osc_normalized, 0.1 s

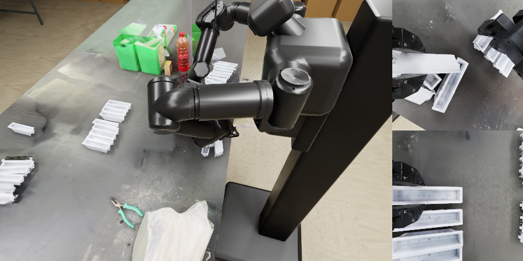R 432 -52 38, 36 7 -93, 18 -98 0, 33. L 245 11 63, 34 -36 -87, -66 -75 6, 38. Camera 82 711 893, 20 -65 -73, -96 -29 0

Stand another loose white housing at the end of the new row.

[-0.003, -0.005, 0.081, 0.007, -0.001, -0.004, 0.36, 0.003, 0.004, 0.079, -0.005, 0.004, 0.009, 0.39]
